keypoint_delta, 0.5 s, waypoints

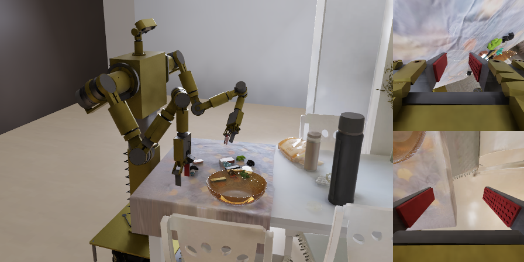R -57 734 1408, 0 100 -1, -35 -1 -94, 83. L 190 828 2090, -29 65 -70, 57 -47 -67, 41. Camera 871, 0 34 94, 100 0 0

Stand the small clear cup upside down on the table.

R500500500500501500500501500 L500498498517528519483472481
